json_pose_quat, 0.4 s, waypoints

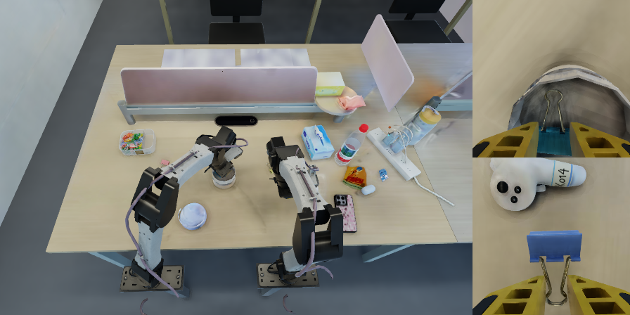R 258 -252 137, 1 -33 -94, -100 -6 2, 14. L 387 -8 77, 24 -12 -96, -72 -69 -10, 21. Camera -116 -40 979, 52 -2 -85, -2 -100 1
{"right": {"position": [0.258, -0.252, 0.137], "rotation": [0.122, 0.719, -0.674, 0.118], "gripper": 0.014}, "left": {"position": [0.387, -0.008, 0.077], "rotation": [0.006, 0.908, -0.397, 0.137], "gripper": 0.021}}

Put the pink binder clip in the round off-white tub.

{"right": {"position": [0.290, -0.189, 0.184], "rotation": [0.053, 0.783, -0.612, 0.095], "gripper": 0.000}, "left": {"position": [0.390, 0.004, 0.120], "rotation": [0.006, 0.909, -0.393, 0.138]}}
